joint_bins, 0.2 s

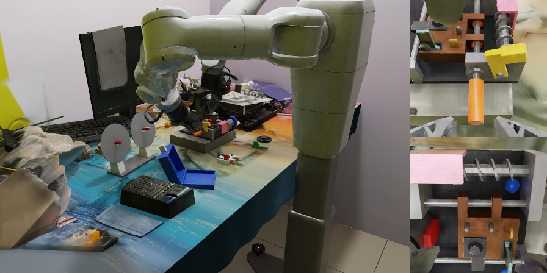R joints -144 86 126 -102 16 -11 37, 413 -22 121, 17 -1 -98, 5 100 0, 59. L joints -6 -35 33 -99 -53 5 -40, 391 85 93, 1 -67 -74, -100 2 -3, 26. Camera -335 999 522, 55 -75 -36, -81 -59 -1

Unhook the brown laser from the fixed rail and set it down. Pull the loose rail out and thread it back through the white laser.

117 134 126 136 124 131 124 195 132 119 128 132 125 132 132 84
